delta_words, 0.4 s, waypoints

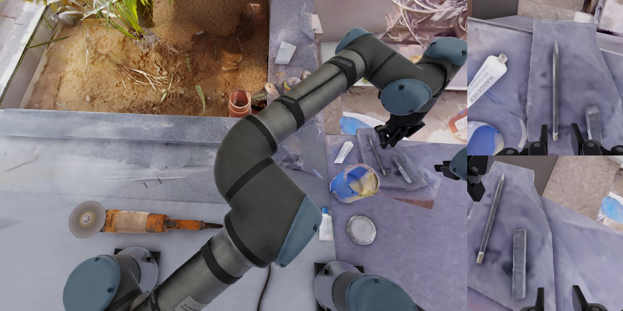R 616 668 220, -12 94 32, 93 0 36, 30. L 476 677 299, 11 96 -26, 98 -7 16, 26. Camera 780, -2 93 36, 100 2 0

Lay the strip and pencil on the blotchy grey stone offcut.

done
